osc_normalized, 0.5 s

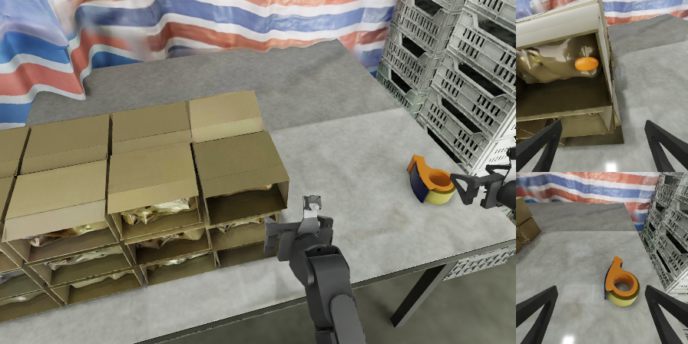R 442 -217 217, 94 3 -33, 3 -100 -2, 99. L 439 241 211, 93 3 -35, -4 -98 -19, 91. Camera 53 410 800, 66 -18 -73, -27 -96 -1

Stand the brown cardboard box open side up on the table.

[0.000, 0.000, 0.000, 0.000, 0.000, 0.000, -0.99, 0.014, 0.124, 0.130, 0.555, -0.119, -0.115, -0.51]
